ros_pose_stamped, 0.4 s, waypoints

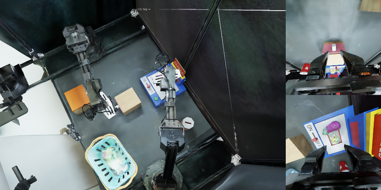R 285 -11 142, 8 15 -99, 96 -29 3, 60. L -37 13 109, 22 1 -97, -2 100 0, 40. Camera -33 -301 1193, 15 26 -95, 86 -50 0
right_pose: {position: {x: 0.2849, y: -0.0107, z: 0.1417}, orientation: {x: -0.801, y: -0.593, z: -0.077, w: 0.035}}
right_gripper: {position: 0.0597}
left_pose: {position: {x: -0.0372, y: 0.0132, z: 0.1088}, orientation: {x: -0.009, y: 0.994, z: 0.003, w: 0.113}}
left_gripper: {position: 0.0395}

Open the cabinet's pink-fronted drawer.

right_pose: {position: {x: 0.2847, y: -0.0104, z: 0.1417}, orientation: {x: -0.801, y: -0.593, z: -0.077, w: 0.036}}
right_gripper: {position: 0.0604}
left_pose: {position: {x: -0.0263, y: 0.0144, z: 0.0692}, orientation: {x: -0.008, y: 0.994, z: 0.001, w: 0.111}}
left_gripper: {position: 0.0400}
